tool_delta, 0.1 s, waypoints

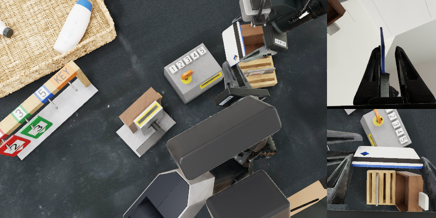R 163 603 276, -62 78 -11, -12 5 99, 86. L 144 633 223, -21 20 96, -87 -48 -9, 23. Camera 817, 0 98 21, 100 0 0

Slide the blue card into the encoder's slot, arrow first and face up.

R500500500500500500460 L500495510500500501501
